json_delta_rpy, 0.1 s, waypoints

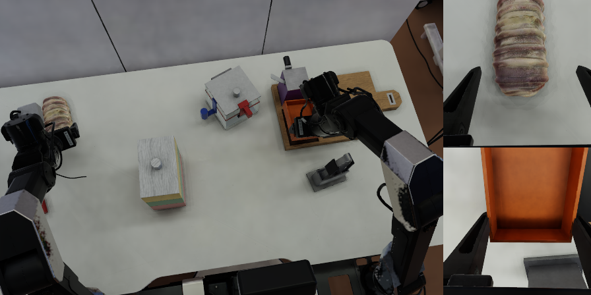R 381 -197 69, 28 10 -95, 1 -99 -10, 76. L 462 429 74, 70 14 -70, 20 -98 1, 97. Camera 71 65 922, 32 -5 -95, -15 -99 0

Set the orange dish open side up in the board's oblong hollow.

{"right": {"position": {"x": -4.0, "y": 0.6, "z": -14.0}, "rotation": {"roll": 0.1, "pitch": 0.3, "yaw": -0.1}, "grip": 0.63}, "left": {"position": {"x": -0.2, "y": -0.3, "z": -0.8}, "rotation": {"roll": -0.1, "pitch": 0.0, "yaw": 0.0}, "grip": 1.00}}
